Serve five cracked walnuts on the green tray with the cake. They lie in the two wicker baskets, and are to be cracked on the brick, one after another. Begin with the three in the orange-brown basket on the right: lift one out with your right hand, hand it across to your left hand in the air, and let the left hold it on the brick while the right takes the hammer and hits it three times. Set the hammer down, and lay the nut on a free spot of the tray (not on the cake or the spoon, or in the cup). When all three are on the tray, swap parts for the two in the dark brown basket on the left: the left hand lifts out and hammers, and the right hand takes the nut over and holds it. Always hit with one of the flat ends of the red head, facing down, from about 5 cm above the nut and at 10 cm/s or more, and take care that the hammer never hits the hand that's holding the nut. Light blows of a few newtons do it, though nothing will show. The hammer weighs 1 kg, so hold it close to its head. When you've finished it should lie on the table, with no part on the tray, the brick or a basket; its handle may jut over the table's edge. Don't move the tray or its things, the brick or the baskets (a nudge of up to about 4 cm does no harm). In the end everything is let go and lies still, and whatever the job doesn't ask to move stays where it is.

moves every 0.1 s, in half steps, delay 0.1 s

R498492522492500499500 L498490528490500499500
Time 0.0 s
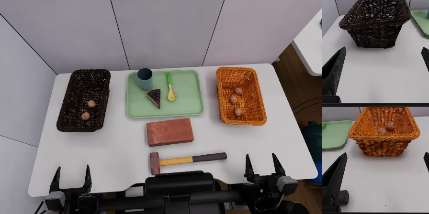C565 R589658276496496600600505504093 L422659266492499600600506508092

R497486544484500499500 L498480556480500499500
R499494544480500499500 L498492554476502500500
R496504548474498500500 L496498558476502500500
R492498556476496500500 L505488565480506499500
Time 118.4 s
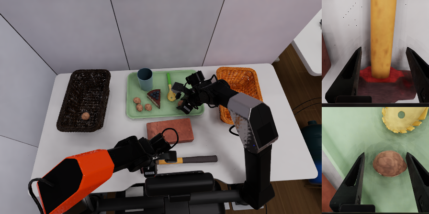C565 R523686340453585524546500589049 L493688272525597502505500400054

hold
R502490500502500502500 L498470500500490500500
R502478500502498504500 L498440502502482500500
R504478500 L504438504504486496500
R502474500504498506500 L502434506504486494500
R500468500505496508500 L491428507502480496500
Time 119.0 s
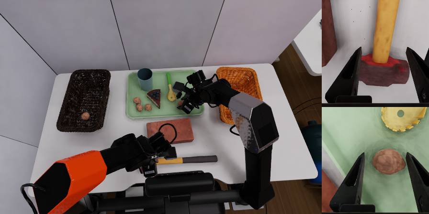C565 R523685340452584523545501589049 L491680273523597504516500401054

R502466498503496508500 L491422511504476496500
R504458496503496508500 L483416517506470496500
R504450496505496510500 L474414520506466496500
R502440496507496513500 L464422529506462494500
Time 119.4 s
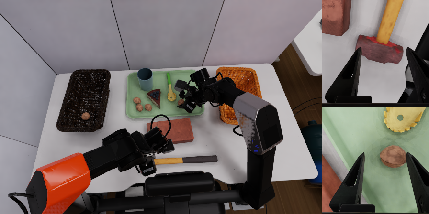C565 R524679339447581523543503590049 L488666274521597509534502406054

R502438494507494515500 L457434533506462494500
R503438492507494515511 L447450536506460496500
R505440492507494515511 L443460540504460496500
R501442488507494515506 L437472541504460498500
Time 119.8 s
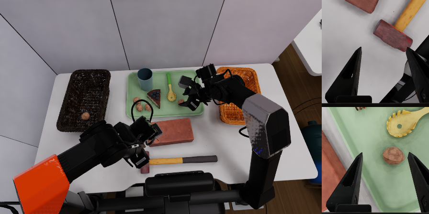C565 R524670338438576523539504592056 L479656281519597518558504419054

R501444488509494515500 L435480543506460498500
R501460490505496508500 L456488527504476498500
R501464488505496508500 L456492529504476498500
R497464484505494512500 L445496534502470498500
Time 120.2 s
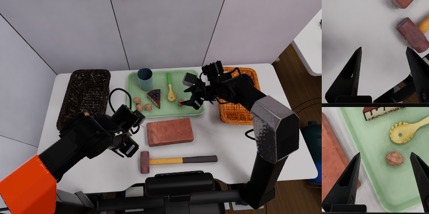C565 R524661336432570523535504594060 L469652288515596524574505433054

R499470486505496510500 L452498528502474498500
R499470482505496508500 L450496528502474498500
R496470476505494512500 L443496536504468498500
R496476480505496510500 L454496529504474498500
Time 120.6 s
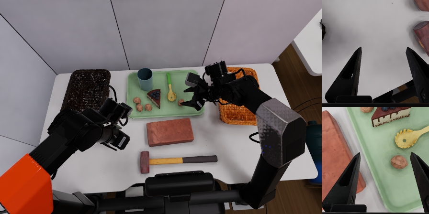C565 R523657333427564522532504595060 L460652293510596527585506448054

R494480477505496508500 L452498528504474500500
R488478473505494510500 L443498536502468500500
R490482475503494510500 L452498530502474500500
R486482473503494510500 L451498532504474498500
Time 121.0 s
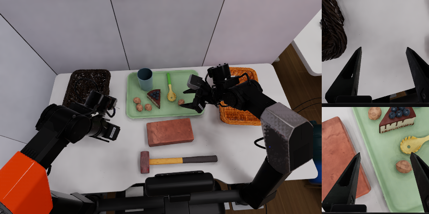C565 R522654329422559521529503596060 L450652299505595530594506465054

R482484473505494512500 L443500536504468498500
R484486475503494508500 L452500530502474500500
R486488473503494508500 L451500532502474500500
R480486470505494512500 L443500538504468498500
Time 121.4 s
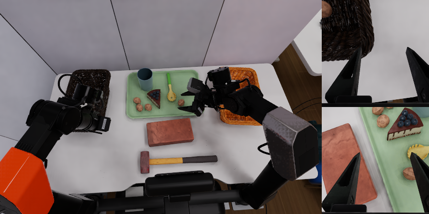C565 R519652326418553520526503597060 L441652305500595532598506482054

R484490475503494510500 L452502530502474500500
R484490475503494510500 L451502532502474500500
R480490472505494512500 L445504538502468500500
R482492475503494508500 L452504530502474500500
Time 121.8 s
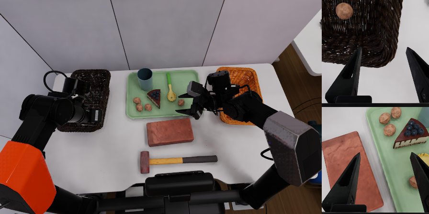C565 R516651322414547519522503597060 L431652311494594533600506501054

R482492475503494508500 L452512530500476500500
R478490474503494512500 L445516536498470500500
R482494473503494510500 L454514531498474500500
R484496475503494508500 L458530529492478499500
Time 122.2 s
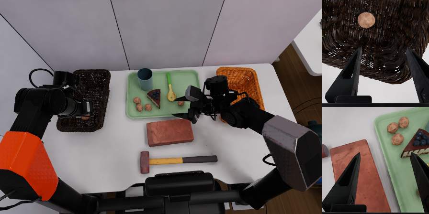C565 R512650318410541517519502598060 L422654317488594532598506520054

R482494475503494510500 L458542527488476499500
R480494474503494510500 L458546527488476499500
R484496479503496508500 L473550518486486499500
R487496483502496506500 L483544509486492499500
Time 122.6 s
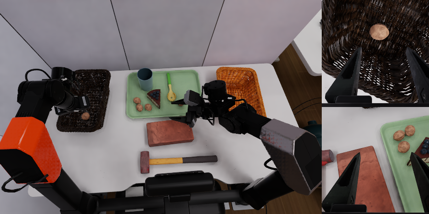C565 R509650315407535515516501599060 L415660322484596524594507534054

R489498485502496504500 L490538505488494499500
R491496487 L492532503490496497500
R493498487500496504500 L494526504492496497500
R493496489 L496520504494496500500
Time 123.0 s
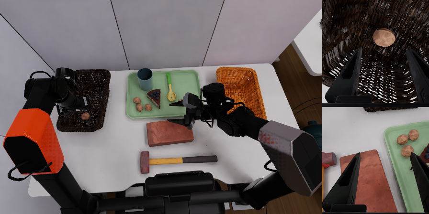C565 R507649313406532514515500599060 L413667323484597516593509536054

R495498492 L498518504
R495498492502498502500 L498516502496498500500
R495498492 L496514502494498498500
R493498489 L496516502494498498500
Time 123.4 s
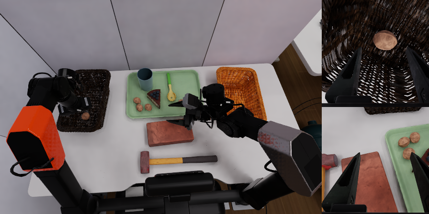C565 R507649312406531513514500599060 L412670323484598513592510538054

R495498492 L496512502
R496498494 L500504502
R498498496
R498496496
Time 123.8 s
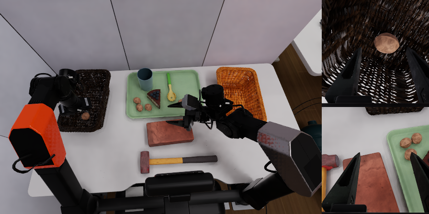C565 R506649311405530512513500599060 L412672323484598511592511538054

R498496496
R498498496
R498498496
R500498498
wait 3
L500520500494500498500
L502542500488498495500
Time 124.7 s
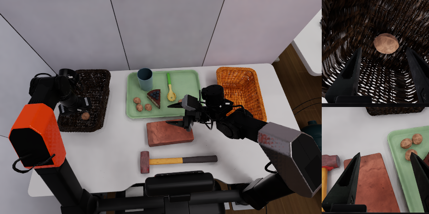C565 R506649311405530512513500599060 L412672323485598511592510538054

L502550500488498497500
L502548498492500499500
L500534498
L500526496
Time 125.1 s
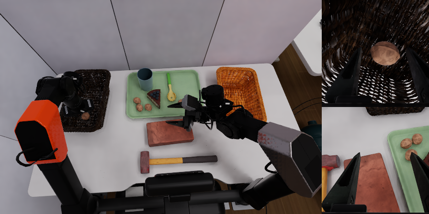C565 R506649311405530512513500599060 L412680324487599505592510538054

L500514498498500500460
L500508496498500500460
L500504498498500500460
L500502498498500500465
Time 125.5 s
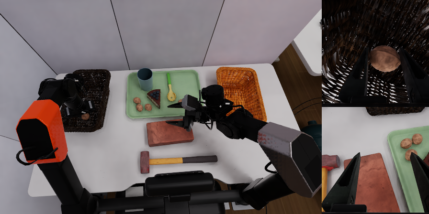C565 R506649311405530512513500599060 L412682324487599505592511538036

L500502500500500500465
L500504500500500500465
L506466498506504494490
L512428499515508491490
L524390500525510488490
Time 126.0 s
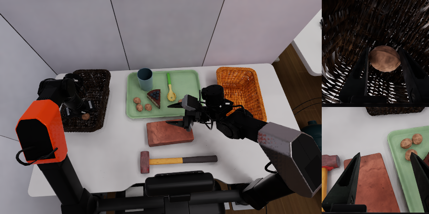C565 R506649311405530512513500599060 L413680323489599506592508537036

L534370501531512486490
L556374496529516482490
L573386493526518480490
L581424490517518481490
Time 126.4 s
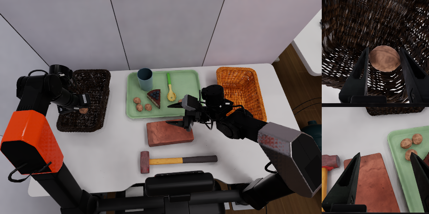C565 R506649311405530512513500599060 L421659323502598521595491530036

L579456490509516483490
L579472486505514484490
L555482492503510490490
L557488490503510490490
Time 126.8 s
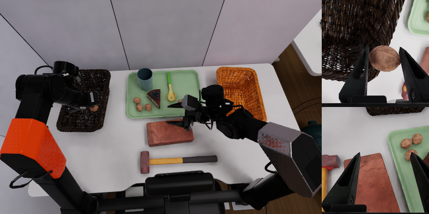C565 R506649311405530512513500599060 L435651321516595526596479520036

L569494489501510488490
L583496484499514486490
L559496488501512490490
L559498488501510490490
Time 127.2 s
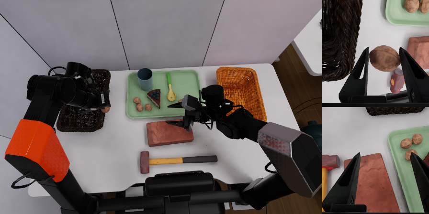C565 R506649311405530512513500599060 L447651319525594524595471514036

L569498487501510488490
L581498484501514486490
L559498488503510490490
L559498488503510490490
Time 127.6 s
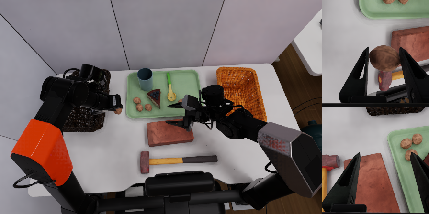C565 R506649311405530512513500599060 L459651318534591522593464508036

L569498485503510488490
L581500484503512486490
L557500486501510490490
L557500486503510490490
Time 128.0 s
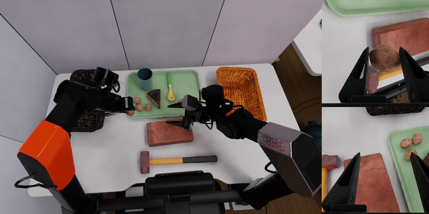C565 R506649311405530512513500599060 L472652316542588521590456503036

L569500487503510488490
L578502482503514488490
L559502486503510492490
L549504488501508492490
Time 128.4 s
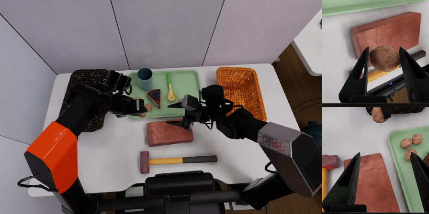C565 R506649311405530512513500599060 L483651314550584520586450496036

L545502489501508492490
L541502489500506494490
L535502491500504496490
L531502492500506496490
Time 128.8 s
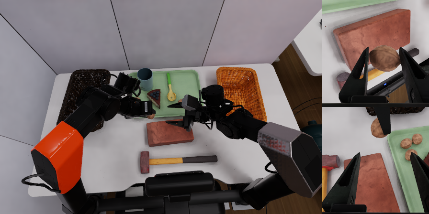C565 R506649311405530512513500599060 L491652313554582519584446493036

L525502494502504496490
L520502496502504496490
L519500493
L519498493500504496490
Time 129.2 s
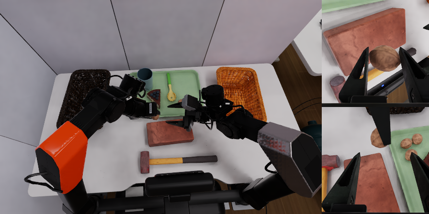C565 R506649311405530512513500599060 L495653312556581518583444491036

L521498494
L516498495
L510500497
L506498498
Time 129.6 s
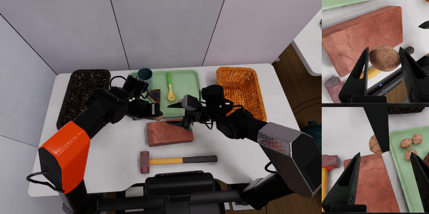C565 R506649311405530512513500599060 L497653311558580517582443491036

L504496498
L504496498
L502496498
L502496498
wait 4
R478510500
R456518499
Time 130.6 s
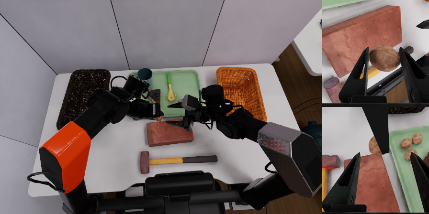C565 R505649311405530513513500599060 L498653311558580517582443490036

R450522496
R456528499
R466522501
R472518500
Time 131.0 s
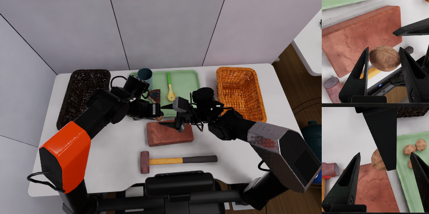C565 R498651311405530513513499599060 L498653311558580517582443490036

R482512501498500500460
R490508501500500502460
R496504502500500500460
R498504500500500500470
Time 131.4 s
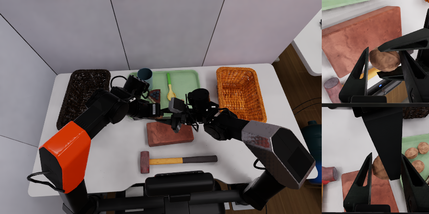C565 R495652311405529513513499599031 L498653311558580517582443490036

R498504500500500500470
R498504500498500500470
R498504500 L500500498500500500519
L498500498500500500519
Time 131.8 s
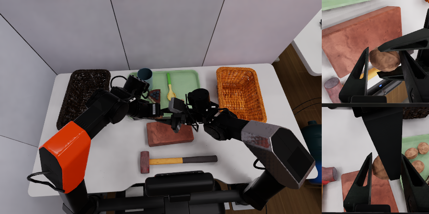C565 R495652311405529513513500599031 L498653311558580517582443490036

L500500498500500500517
hold
L485482491504508502500
L469464482506514504500
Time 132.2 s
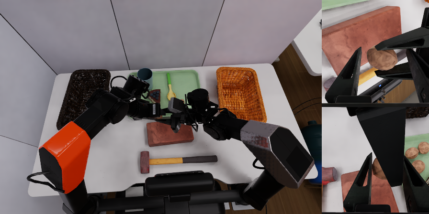C565 R495653311405529513513500599031 L498653311558580517582443489054

R502504496 L466462469510522507500
R504510494 L469470462513530509500
R509514493 L481488452513534511500
R509514493 L490500451513534511500
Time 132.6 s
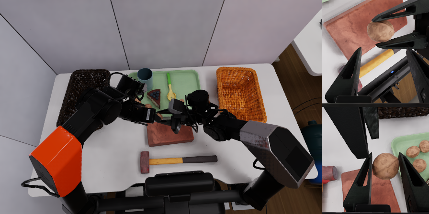C565 R495654310405529513513500599031 L493647305556582512581449471054

R511516493 L496510448513536511500
R511518493 L498520446511536513500
R511520493 L500524450511536513500
R513522493 L500528452513536513500
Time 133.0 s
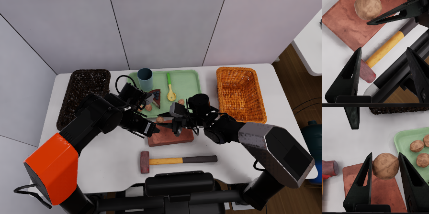C565 R497658309405529512513501599031 L492650295552585506574459447054

R513524493 L499532456513536513500
R513526493 L499532456513536513500
R512526495 L499534460513536513500
R512528495 L499538462511536513500
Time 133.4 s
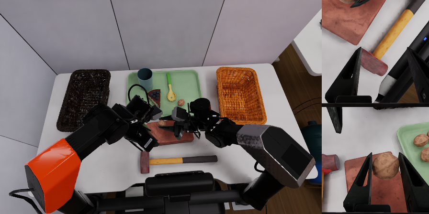C565 R498662307405529512513500599031 L492656287545589502561471426054

R510530497 L501540466511536513500
R510532497 L501544466513536515500
R510532499 L501544466513536515500
R508532499 L499546466511536513500
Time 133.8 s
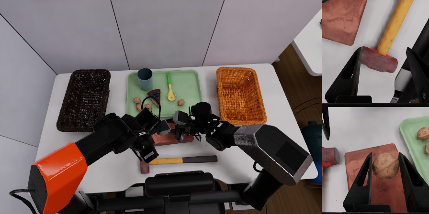C565 R500667305405528513513500599031 L492663281537593500542483411054

R506532500 L498544472511534513500
R506528500 L498538476509528511500
R506524500 L499532480507522509500
R504514502 L499520490504512506500
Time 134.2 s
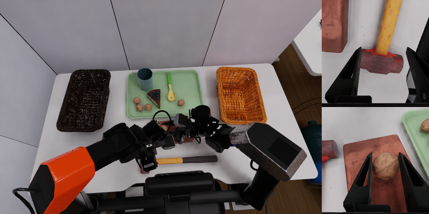C565 R500672305405529513513501599031 L492671276530595500523493403054

R504512502 L499516492504512506500
R504510504 L498518494504512504500
R504512504 L499520490504512504500
R504512504 L497520492504510506500
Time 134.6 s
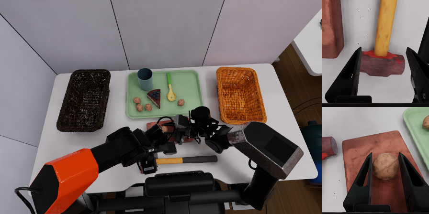C565 R501674305405529513513501599031 L492673274528596501515496401054

R504510502 L497518492504512506500
R504512502 L499518492504512506500
R504512502 L498516494504508504500
R504512502 L498510496
